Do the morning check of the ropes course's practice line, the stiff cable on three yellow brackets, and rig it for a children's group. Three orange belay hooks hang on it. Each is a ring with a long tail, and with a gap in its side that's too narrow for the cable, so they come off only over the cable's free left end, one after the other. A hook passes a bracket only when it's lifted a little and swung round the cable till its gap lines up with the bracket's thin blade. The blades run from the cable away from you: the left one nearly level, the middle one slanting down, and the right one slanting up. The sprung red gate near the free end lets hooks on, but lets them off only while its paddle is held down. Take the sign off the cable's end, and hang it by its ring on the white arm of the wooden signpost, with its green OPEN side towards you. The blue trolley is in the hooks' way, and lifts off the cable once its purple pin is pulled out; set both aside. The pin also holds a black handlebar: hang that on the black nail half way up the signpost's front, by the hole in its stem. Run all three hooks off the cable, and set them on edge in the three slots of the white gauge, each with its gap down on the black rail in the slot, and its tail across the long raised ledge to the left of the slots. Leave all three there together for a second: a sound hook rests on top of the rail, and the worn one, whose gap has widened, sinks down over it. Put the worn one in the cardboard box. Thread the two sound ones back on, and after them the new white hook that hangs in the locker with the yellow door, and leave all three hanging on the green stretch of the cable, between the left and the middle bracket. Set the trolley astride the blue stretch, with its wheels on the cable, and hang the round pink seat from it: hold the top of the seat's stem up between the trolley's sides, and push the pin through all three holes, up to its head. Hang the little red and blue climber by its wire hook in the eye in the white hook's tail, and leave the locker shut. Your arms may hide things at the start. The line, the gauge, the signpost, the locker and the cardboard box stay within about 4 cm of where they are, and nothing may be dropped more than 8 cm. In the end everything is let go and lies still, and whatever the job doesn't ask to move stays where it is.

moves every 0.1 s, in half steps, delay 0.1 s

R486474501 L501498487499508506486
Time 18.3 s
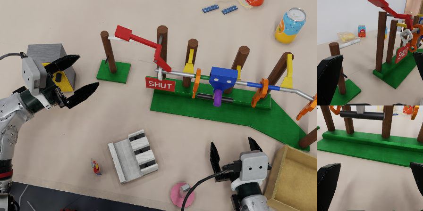C562 R540650310485516597599502515084e533643223 L463619340583496555555495417084e420634269

R472448502498502500500 L501496475497516513486
R458428503 L503494467496522517491
R469448501 L503494475496516511500
R471450500496502499500 L503494475496516511485
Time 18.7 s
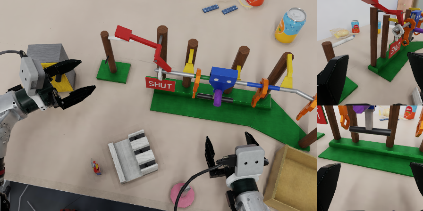C562 R535641311485516598599502515084e534643225 L464619335588504547547498412070e417631270

R469444501496504499500 L504492471497518513485
R459430501496502499500 L502490465496522517491
R472458496 L503492475498516511500
R471464498492502500500 L503492475496516511485
